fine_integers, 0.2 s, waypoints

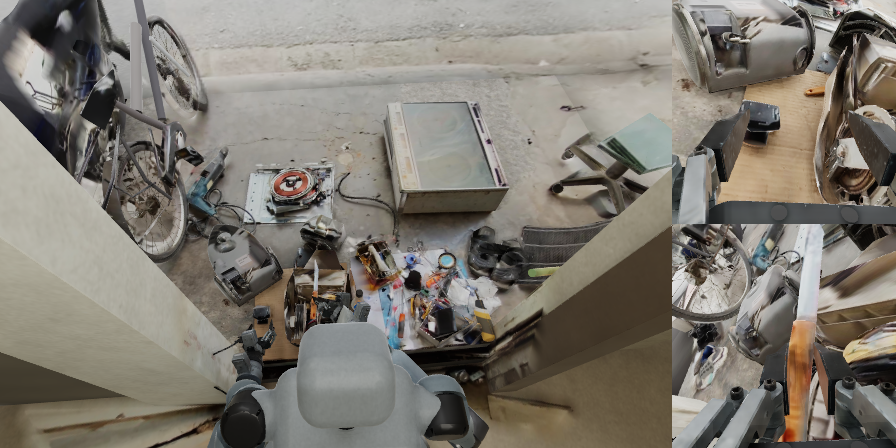R 402 80 251, 67 59 -45, 23 -75 -63, 19. L 334 279 202, 88 -1 -47, 10 -97 22, 75. Camera -90 11 1511, 54 -1 -84, -3 -100 -1
40224,8031,25142,-22003,678,-9924,1942,33423,27898,20160,25630,3088,15363,7465

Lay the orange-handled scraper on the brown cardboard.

40716,13705,25189,-21307,-66,-8970,1224,31993,26033,22619,24054,3749,14570,6096
